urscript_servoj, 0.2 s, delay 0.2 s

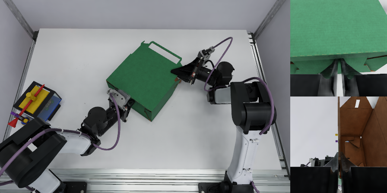R joints 1 132 63 69 -62 88, 456 -130 124, 45 90 -1, 1 -2 -100, 3. L joints -38 101 25 67 1 1, 331 47 88, 76 -63 -17, -64 -77 0, 0. Camera 1 -7 860, 42 0 -91, 1 -100 0
servoj([0.0213, 2.3055, 1.1049, 1.1967, -1.0819, 1.5297]) # right
rq_move(247) # right
servoj([-0.6643, 1.7632, 0.4330, 1.1638, 0.0182, 0.0163]) # left
rq_move(255) # left

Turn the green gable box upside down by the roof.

servoj([0.0065, 2.3104, 1.1077, 1.2160, -1.0066, 1.5314]) # right
rq_move(255) # right
servoj([-0.6455, 1.6762, 0.3460, 1.0932, 0.0358, 0.0210]) # left
